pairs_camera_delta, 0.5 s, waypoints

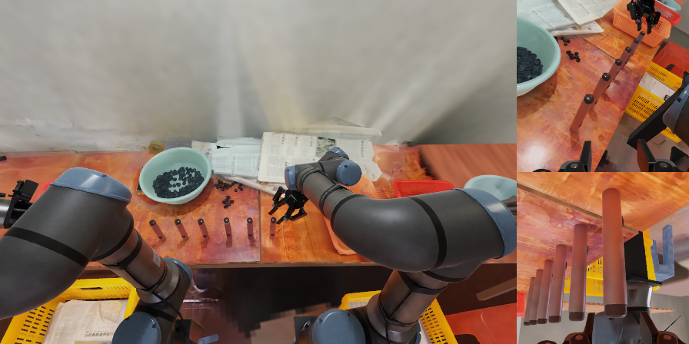R 61 161 918, -71 70 8, 57 63 -53, 43. L -525 152 777, 79 24 56, 45 40 -80, 44. Camera 964, 0 -64 -77

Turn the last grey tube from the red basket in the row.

R: position x=+82 y=-37 z=-108 rotation rx=+2.5 ry=+26.0 rz=+18.7 | L: position x=+0 y=+0 z=+0 rotation rx=+0.0 ry=+0.0 rz=-0.1 grip=-1
